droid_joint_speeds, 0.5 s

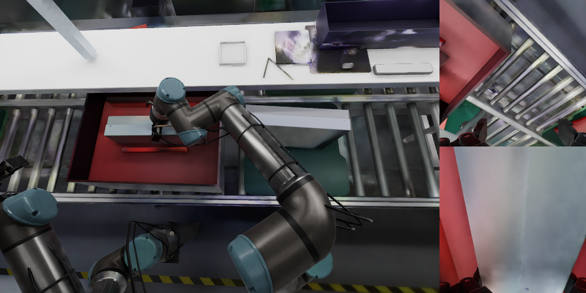R joints 123 -66 81 -121 -66 307, 465 293 262, -1 49 -87, -100 0 2, 86. L joints 120 -121 107 -106 -84 -10, 249 629 461, 39 34 -86, -66 75 0, 88. Camera 156 -27 1037, 28 7 -96, 2 -100 -7

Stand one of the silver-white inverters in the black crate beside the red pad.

[0.00, 0.02, 0.05, -0.06, 0.00, 0.00, 0.48, 0.00, 0.00, 0.00, 0.00, 0.00, 0.00, 0.00]
